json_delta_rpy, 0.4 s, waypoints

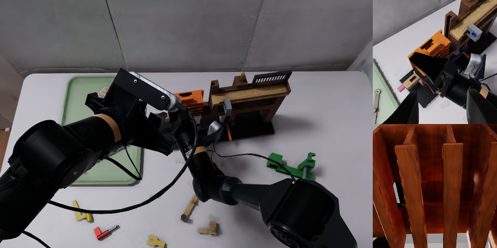R 422 43 188, 92 39 1, 0 2 -100, 66. L 307 71 387, 59 -40 -70, -56 -83 0, 38. Camera 67 12 864, 41 -1 -91, -1 -100 0

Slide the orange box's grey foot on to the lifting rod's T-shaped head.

{"right": {"position": {"x": 2.0, "y": -8.7, "z": -1.3}, "rotation": {"roll": 0.1, "pitch": 0.0, "yaw": 0.0}, "grip": 0.26}, "left": {"position": {"x": -0.1, "y": 0.2, "z": 0.1}}}
